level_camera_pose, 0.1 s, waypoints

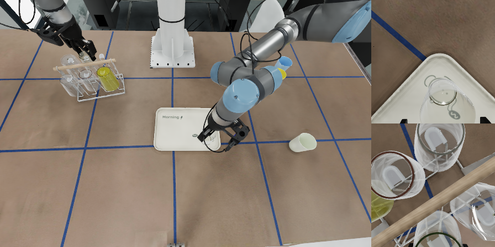R -428 546 576, 0 100 -1, -93 0 36, 62. L 129 612 244, -8 99 8, -71 0 -71, 88. Camera 704, 4 91 41, 100 -5 0
R393636394500600499407500536062 L532653311492599508429500429088

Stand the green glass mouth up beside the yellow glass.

R393625394500600500407500536021 L529634314481598505427489433087
